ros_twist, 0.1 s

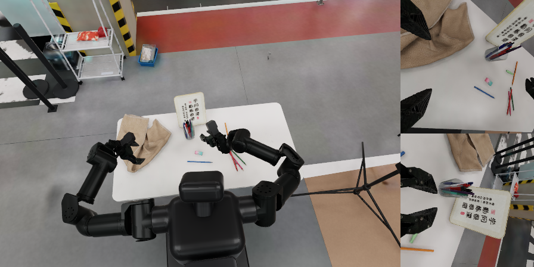R 526 -63 179, 67 32 -67, 45 -89 2, 32. L 445 312 169, 22 -53 -82, -93 -38 0, 95. Camera -156 10 1437, 48 -3 -88, -11 -99 -2

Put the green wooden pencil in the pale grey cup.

right_twist: {linear: {x: -0.089, y: -0.187, z: -0.037}, angular: {x: -0.39, y: 0.78, z: 0.05}}
right_gripper: {position: 0.032}
left_twist: {linear: {x: 0.000, y: 0.000, z: 0.000}, angular: {x: 0.00, y: 0.00, z: 0.00}}
left_gripper: {position: 0.095}
